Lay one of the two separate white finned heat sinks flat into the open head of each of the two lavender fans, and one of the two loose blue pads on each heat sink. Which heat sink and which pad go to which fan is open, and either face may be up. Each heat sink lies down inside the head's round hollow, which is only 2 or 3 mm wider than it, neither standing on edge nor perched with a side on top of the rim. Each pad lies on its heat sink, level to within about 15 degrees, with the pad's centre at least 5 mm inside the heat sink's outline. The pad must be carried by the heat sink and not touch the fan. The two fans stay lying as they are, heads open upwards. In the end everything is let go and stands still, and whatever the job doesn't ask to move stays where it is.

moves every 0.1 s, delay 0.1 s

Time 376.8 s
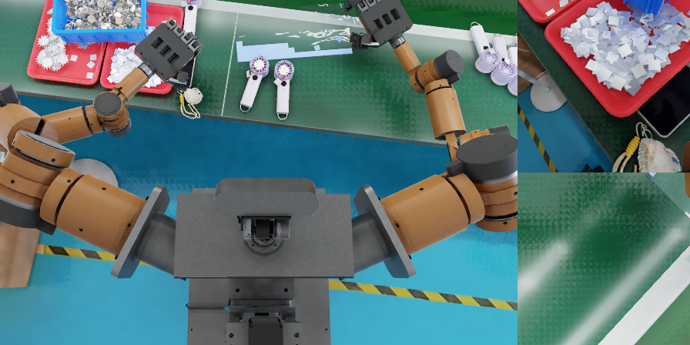C576 R580824464478594524488522403081e643792340 L440809414492599507506493600063e335772343

R486489509504506503500e479504499
R487489509503507503500e477504499
R488491509503508502500e475504498
R489493508502509502500e474503497
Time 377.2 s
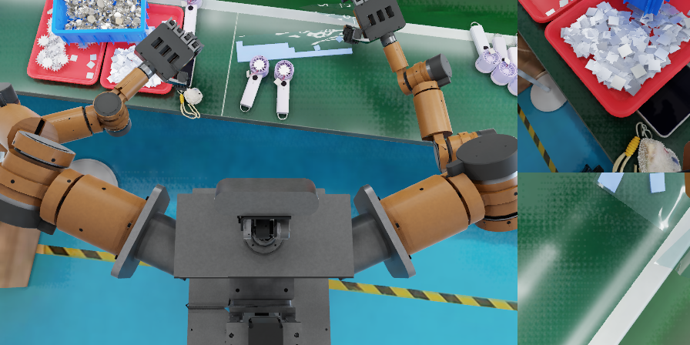C576 R575820468479592533477528407081e633794339 L440809414492599507506493600063e335772343

R490495507501510503500e474502497
R491498505500510503500e474501496
R491502502498509502500e474501495
R492505500497509501500e475500495
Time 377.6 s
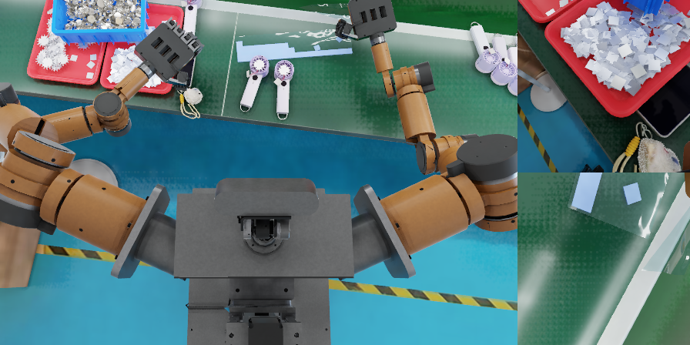C576 R572819471483592536462527412081e622794337 L440809414492599507506493600063e335772343

R493507498496509501500e476499495
R493510496495508501500e478499495
R494511495495507501500e480498495
R494511494495506500500e482498495
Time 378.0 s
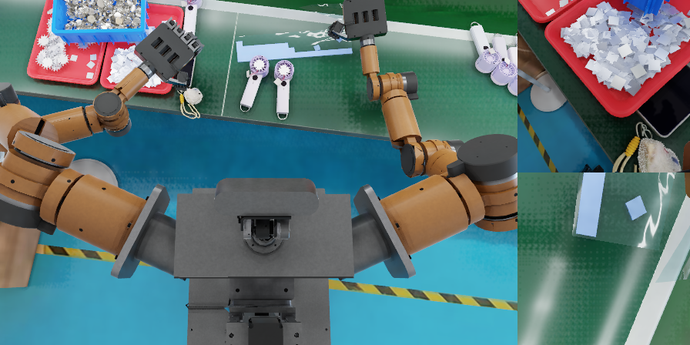C576 R570823469488594532451522416081e613794335 L440809414492599507506493600063e335772343

R494511494495505500500e485498496
R494510494496503501500e488498497
R496507495497502500500e491499497
R498504497e495499499
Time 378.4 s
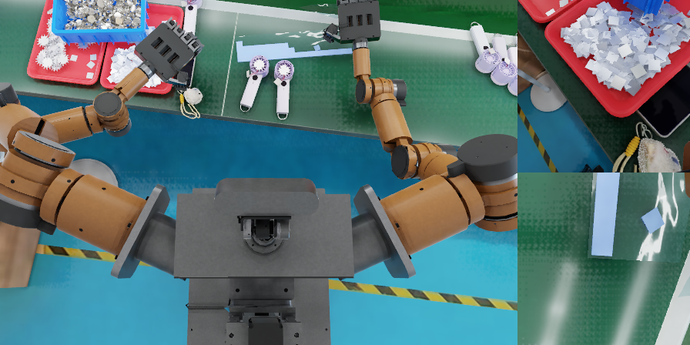C576 R568827467490596527446517417081e607793333 L440809414492599507506493600063e335772343

R498502499e498500500
hold
hold
hold
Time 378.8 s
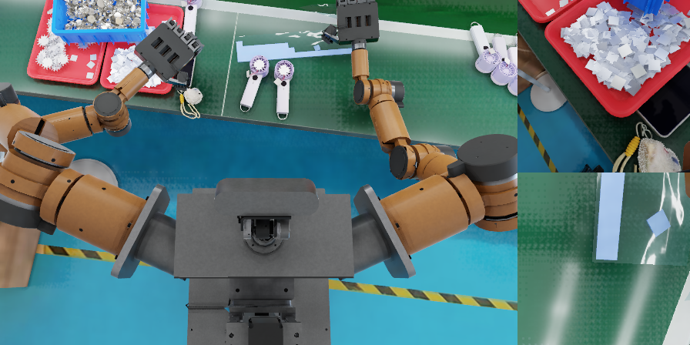C576 R568828467490596526446517418081e606793333 L440809414492599507506493600063e335772343

hold
R502505499500501500481
R504511498500502500481
R503509498
R501507499
R502509499
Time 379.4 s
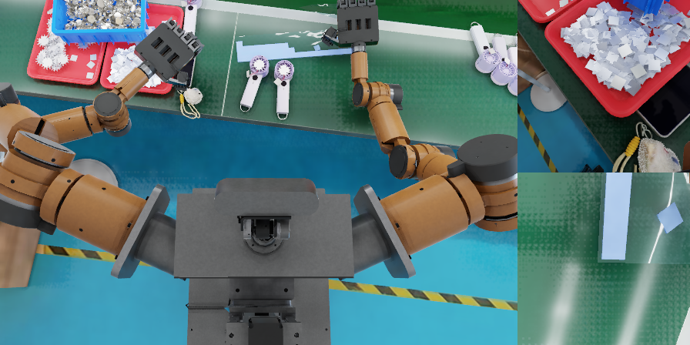C576 R569832466490596526444517419062e606793333 L440809414492599507506493600063e335772343

R502506500
R501503500
R500502500
hold
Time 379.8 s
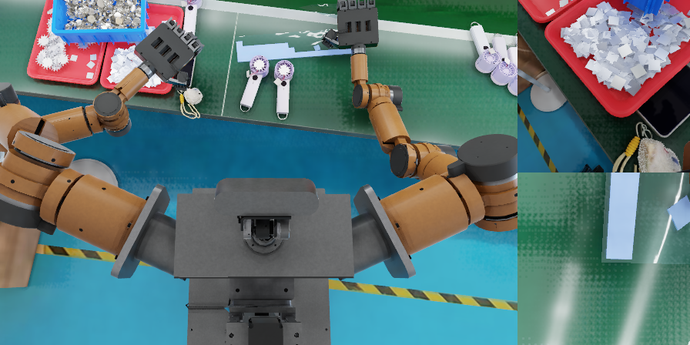C576 R569834466490596526444517419062e607793333 L440809414492599507506493600063e335772343

R501501499
R503501498
R504501497
R505500497
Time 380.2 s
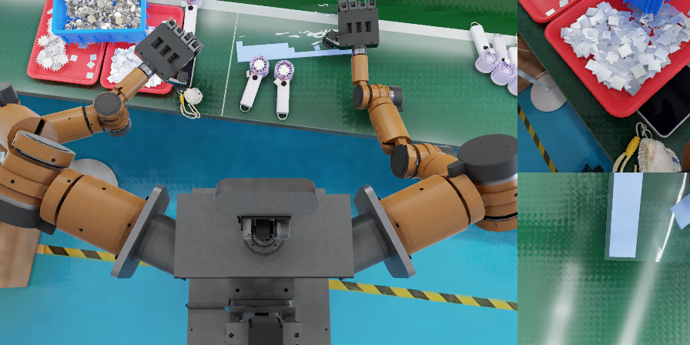C576 R570834465490596526444517419062e609794333 L440809414492599507506493600063e335772343

R504500497500494500500
R502501497500488500500
R504501498500489498500
R504500498500491498500
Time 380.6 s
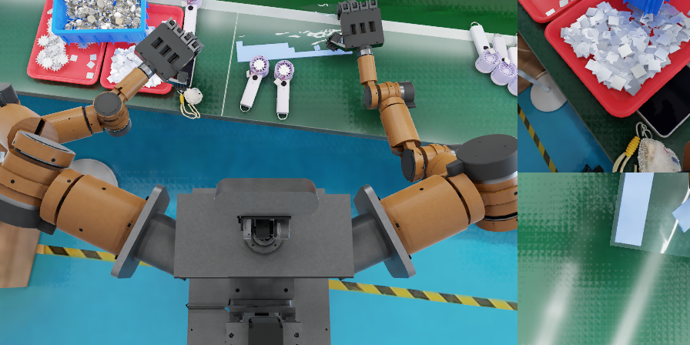C576 R571834464486596524456516412062e618796333 L440809414492599507506493600063e335772343

R502500498501492499500
R502500499501491499500
R503500499500490499500
R504500499500490498500
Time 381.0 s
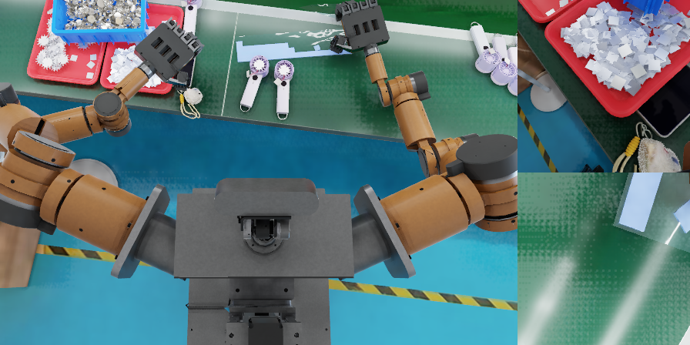C576 R571834463482596522469516406062e630795336 L440809414492599507506493600063e335772343

R503500499501490498500
R503500499501490498500
R505501498500487499500
R507501498500484499500
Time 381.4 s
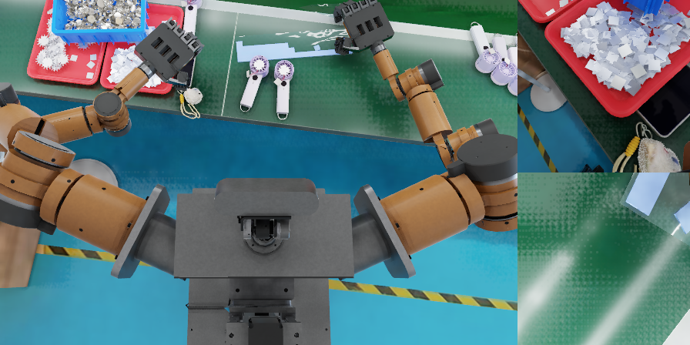C576 R571834461478596518486516402062e641792342 L440809414492599507506493600063e335772343

R513501500501491498500
R516500502
R510500500
R509500499
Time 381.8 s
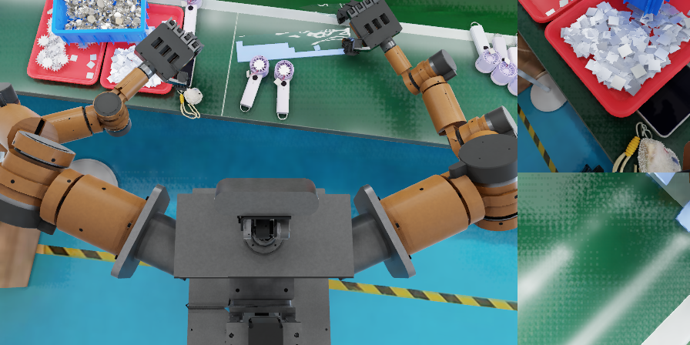C576 R576834461478596518494517402062e648788346 L440809414492599507506493600063e335772343

R510501499
R511501500
R511500500
R507500500
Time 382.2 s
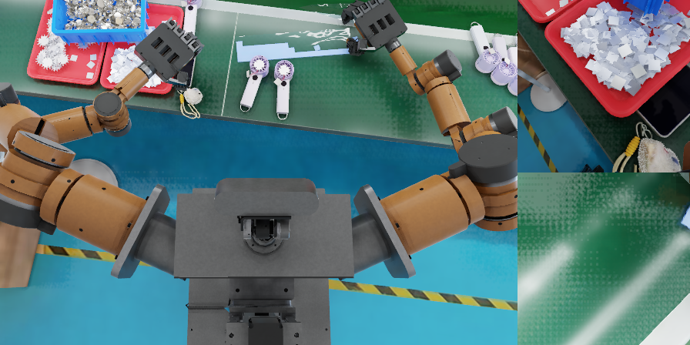C576 R581834461478596517494517402062e650788346 L440809414492599507506493600063e335772343

R506501499
R508501499
R508500500
R506500500
